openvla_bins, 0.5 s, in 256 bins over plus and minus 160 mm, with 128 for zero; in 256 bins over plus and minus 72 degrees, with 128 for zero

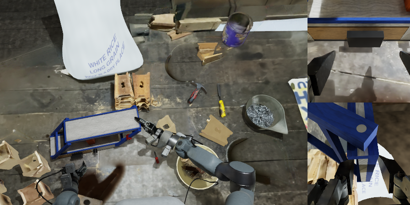R -91 90 1341, -84 -49 22, 1 -43 -90, 34. L -427 333 1396, -16 -37 92, 98 -18 10, 83. Camera 1494, 1 -43 -90

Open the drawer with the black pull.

128 128 128 128 128 128 86 127 128 129 128 128 128 212
